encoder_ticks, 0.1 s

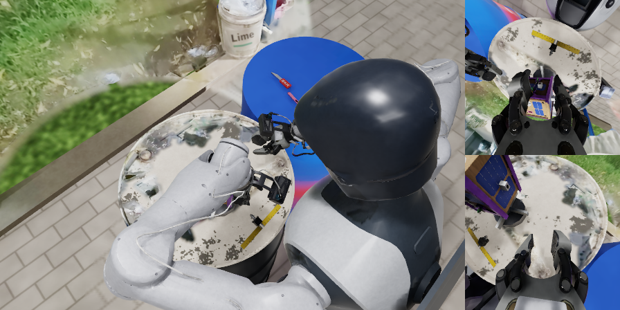R joints 4 -14 -26 -124 -17 5 9, 407 -149 111, 57 63 -53, 73 -68 -2, 36. L joints -32 -59 21 -117 54 -56 -11, 284 17 183, -8 -28 -96, -38 90 -23, 42. Camera -13 398 1192, 36 -37 -86, -72 -70 0
2091,1890,1754,640,1859,2104,2147,36,1682,1379,2290,711,2664,1410,1920,42

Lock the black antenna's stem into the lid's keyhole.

2090,1890,1755,640,1859,2104,2147,36,1698,1208,2369,726,2728,1454,1873,42
